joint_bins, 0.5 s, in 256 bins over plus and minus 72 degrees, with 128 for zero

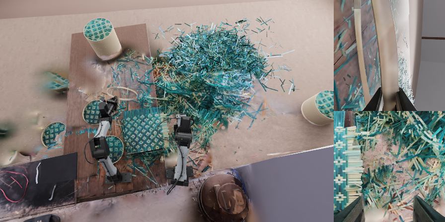R joints -12 76 98 -83 -7 -12, 274 -267 315, 50 2 -87, 4 -100 0, 49. L joints 4 121 82 16 19 -79, 602 216 156, 89 -27 -36, 32 -16 93, 14. Camera -26 -201 1453, 34 1 -94, -8 -100 -5

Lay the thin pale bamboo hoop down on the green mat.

128 128 128 128 128 128 129 130 137 116 138 129 130 0
